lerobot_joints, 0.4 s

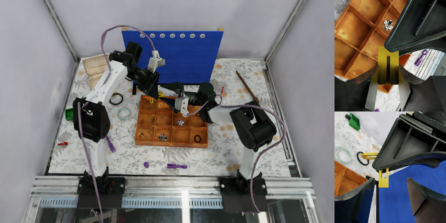R joints 29 109 53 61 -57 -51, 360 44 207, 7 100 6, 57 -8 82, 55. L joints -18 115 111 -69 44 22, 356 75 203, 0 -71 -71, -73 -48 48, 30. Camera -176 25 981, 50 0 -87, 0 -100 0
{"right_j1.pos": 29.4, "right_j2.pos": 109.5, "right_j3.pos": 53.1, "right_j4.pos": 60.5, "right_j5.pos": -56.8, "right_j6.pos": -51.0, "right_grip.pos": 59, "left_j1.pos": -18.0, "left_j2.pos": 114.9, "left_j3.pos": 110.5, "left_j4.pos": -68.6, "left_j5.pos": 44.1, "left_j6.pos": 22.1, "left_grip.pos": 32}

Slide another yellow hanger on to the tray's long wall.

{"right_j1.pos": 29.3, "right_j2.pos": 111.0, "right_j3.pos": 53.0, "right_j4.pos": 60.1, "right_j5.pos": -56.8, "right_j6.pos": -51.3, "right_grip.pos": 59, "left_j1.pos": -18.0, "left_j2.pos": 114.9, "left_j3.pos": 110.5, "left_j4.pos": -68.6, "left_j5.pos": 44.1, "left_j6.pos": 22.1, "left_grip.pos": 19}
